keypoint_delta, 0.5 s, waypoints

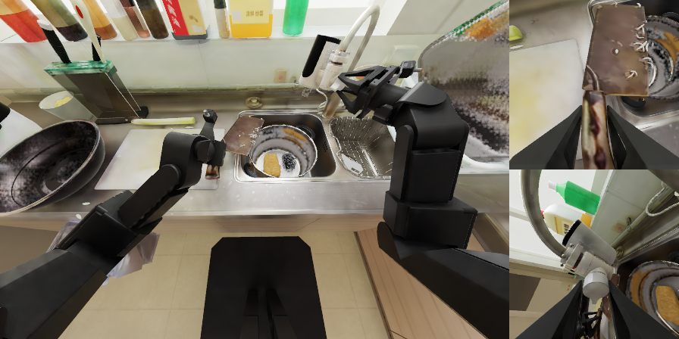R 228 214 384, -59 11 80, 33 94 12, 38. L -124 372 277, 12 84 54, 97 0 -23, 36. Base. Camera 615, -1 86 50, 100 1 0

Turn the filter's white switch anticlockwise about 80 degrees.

R500501499500511499501490503 L603522549471524451544525441 B500500500
